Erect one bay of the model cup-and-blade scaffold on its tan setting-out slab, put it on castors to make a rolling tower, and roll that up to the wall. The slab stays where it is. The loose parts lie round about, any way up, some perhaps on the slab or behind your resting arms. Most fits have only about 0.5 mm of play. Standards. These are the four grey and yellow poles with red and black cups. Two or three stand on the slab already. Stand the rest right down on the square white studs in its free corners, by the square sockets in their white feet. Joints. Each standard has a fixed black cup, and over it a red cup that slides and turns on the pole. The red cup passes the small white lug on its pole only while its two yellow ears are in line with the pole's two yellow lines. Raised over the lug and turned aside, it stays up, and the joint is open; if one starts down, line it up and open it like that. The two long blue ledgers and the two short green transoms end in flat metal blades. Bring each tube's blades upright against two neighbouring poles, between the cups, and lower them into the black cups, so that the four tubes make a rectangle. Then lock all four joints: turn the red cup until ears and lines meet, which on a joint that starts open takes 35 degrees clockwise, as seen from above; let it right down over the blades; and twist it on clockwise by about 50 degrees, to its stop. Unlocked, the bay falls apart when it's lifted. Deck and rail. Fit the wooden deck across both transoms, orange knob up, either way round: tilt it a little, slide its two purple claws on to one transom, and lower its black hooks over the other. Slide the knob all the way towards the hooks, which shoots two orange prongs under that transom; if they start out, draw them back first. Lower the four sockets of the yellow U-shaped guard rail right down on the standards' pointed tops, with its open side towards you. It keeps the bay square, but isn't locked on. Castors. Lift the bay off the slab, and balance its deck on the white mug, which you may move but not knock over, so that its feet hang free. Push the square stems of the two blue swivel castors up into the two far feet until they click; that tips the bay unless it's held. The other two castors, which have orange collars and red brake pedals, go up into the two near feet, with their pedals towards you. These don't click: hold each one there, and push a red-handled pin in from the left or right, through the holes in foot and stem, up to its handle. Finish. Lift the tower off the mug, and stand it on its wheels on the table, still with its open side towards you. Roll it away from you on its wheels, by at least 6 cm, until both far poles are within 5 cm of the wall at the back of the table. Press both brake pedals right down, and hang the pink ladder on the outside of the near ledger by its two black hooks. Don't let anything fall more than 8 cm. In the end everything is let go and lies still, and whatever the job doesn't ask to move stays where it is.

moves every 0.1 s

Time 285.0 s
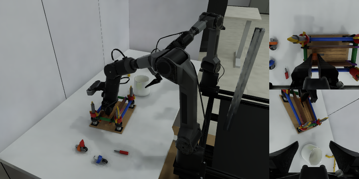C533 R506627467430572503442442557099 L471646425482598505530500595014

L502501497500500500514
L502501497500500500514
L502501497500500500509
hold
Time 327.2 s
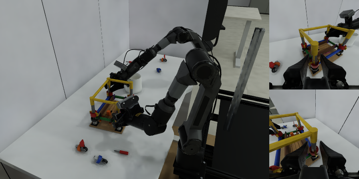C533 R466639461430533437433500574036 L482638415436534569574500568035

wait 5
R500499501
hold
hold
R499499501500500499465 L501500501500500501465
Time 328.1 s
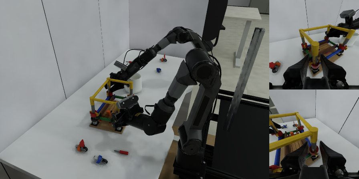C533 R467639461430534437433500574028 L482638415437534569574500568028

R499499501500500499465 L501500501500500501465
R499499501500500500480 L500500500500500500480
R500499501500500500486 L500500499501500500486
R500499501500500500486 L500500499501500500486
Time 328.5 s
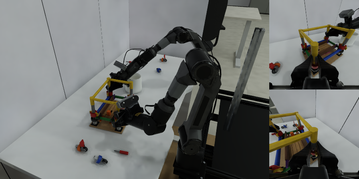C533 R467639461431534437433500574014 L482638415437534569574501567014

R500499500499500500487 L500500500501500500486
hold
hold
hold
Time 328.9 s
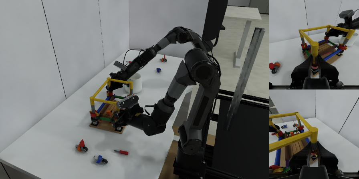C533 R467639461431534437433500574014 L482638415437534570574500567014

hold
R500494499 L501494500
R501488499 L500489499
R501483499 L500484499
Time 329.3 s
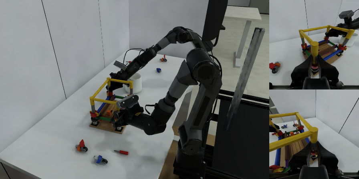C533 R467639461431535436432501574014 L482638415437534570574500567015

R500479500 L500480500
R499480500 L499484500
R498482500 L498487500
R498486500 L498490500
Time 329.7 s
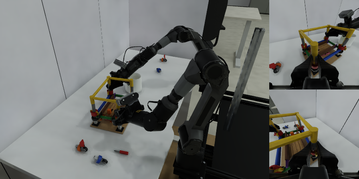C533 R467637460432536436432502573014 L483636415438536570574499567015

R498487501 L498490500
R498487501 L498490501
R498487501 L498490501
R498489501 L498492500
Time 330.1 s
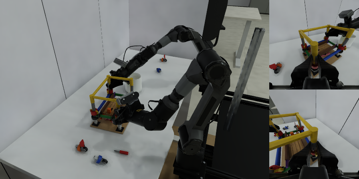C533 R467635461431535436432501574014 L483634415437535570574500567015

R498493501 L498495500
R499497500 L498497500
hold
hold
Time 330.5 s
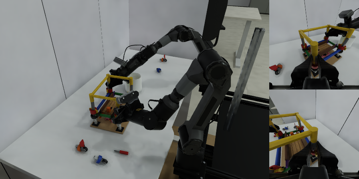C533 R467634461431534436433501574014 L482633415437534570574500567015

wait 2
R501486500 L500487500
R501473500 L500473500
R501463501 L501464500
R501461501 L501462500
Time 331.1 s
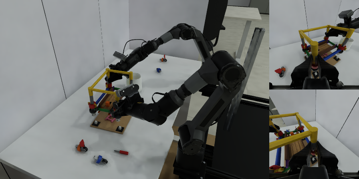C533 R466625461431533436432500574014 L482624415437533570574502567015

R502464503501501499490 L502464501
R502466505 L502466503
R509480518500503499490 L506478515500500498490
R514492530500504499490 L509490527500502498490
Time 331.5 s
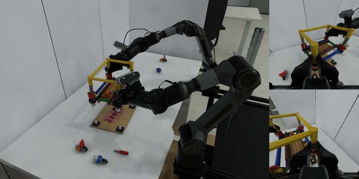C533 R467614462430534437433500574014 L482614416437533570575501567015

R512502525500503499490 L507499522
R513504526499503499490 L506501522500501499490
R516504530499503499490 L506500526500501499490
R512503524 L504500520
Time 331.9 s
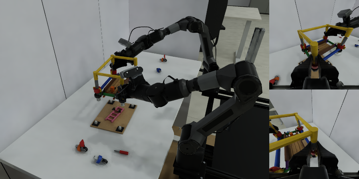C533 R472614472428534440436500577014 L486614426441534573578501563015

R514503526500503500490 L505500523500501499490
R516504530500503500490 L506502528500501499490
R513505525 L504503522
R514505527499503499490 L504502524500501499490
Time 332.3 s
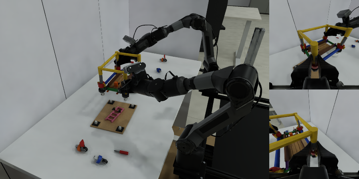C533 R477613482425534443439500580014 L490613435443533575580501560015

R516505531499503499490 L506502528500502499490
R519506538500504499490 L509502535499503499490
R520505540500504499490 L511502538499503499490
R521505541500504499490 L511502538499503499490
